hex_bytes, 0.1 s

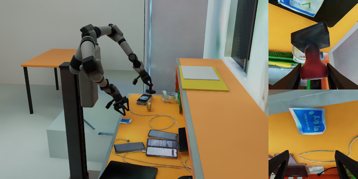R -56 758 1643, 49 86 -15, 29 0 96, 73. L 127 695 2015, 54 84 5, -10 1 100, 39. Camera 828, 0 34 94, 100 0 0

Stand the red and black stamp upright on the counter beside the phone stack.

8008008008008008002D988B74D7BD80D809804A4B
